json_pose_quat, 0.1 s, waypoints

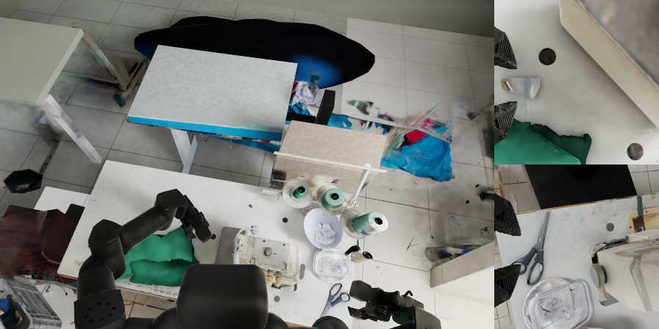R 138 -401 214, 11 29 -95, 94 -35 0, 36. L 403 167 33, -10 -9 -99, -64 77 -1, 40. Camera 31 -49 1401, 46 2 -89, 4 -100 0
{"right": {"position": [0.138, -0.401, 0.214], "rotation": [0.088, -0.810, -0.565, -0.130], "gripper": 0.036}, "left": {"position": [0.403, 0.167, 0.033], "rotation": [0.062, 0.339, -0.939, 0.025], "gripper": 0.040}}

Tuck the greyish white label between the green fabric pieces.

{"right": {"rotation": [0.089, -0.809, -0.566, -0.129], "gripper": 0.037}, "left": {"position": [0.402, 0.168, 0.013], "rotation": [0.036, 0.340, -0.939, 0.013]}}
